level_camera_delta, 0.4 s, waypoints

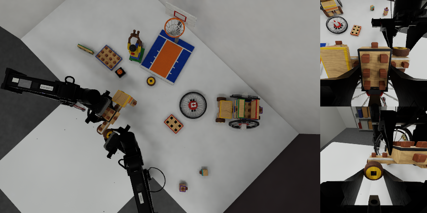R -242 1045 -25, -72 57 40, 53 8 84, 51. L -244 1028 73, 50 77 -39, -54 -8 -84, 63. Camera 1233, 0 99 11, 100 0 0

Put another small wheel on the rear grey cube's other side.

R494508498498498501459 L518476496495499487459
